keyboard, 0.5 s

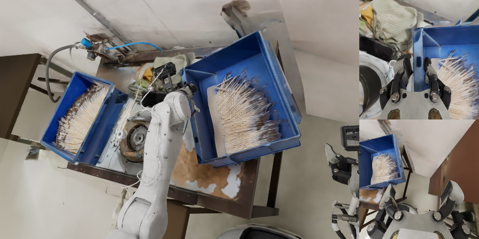R 100 564 120, 8 55 83, 100 -1 -8, 120. L -368 769 446, -12 70 70, 98 0 18, 28. Camera 881, -43 83 35, 89 46 0

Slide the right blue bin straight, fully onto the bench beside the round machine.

L> r4 x28
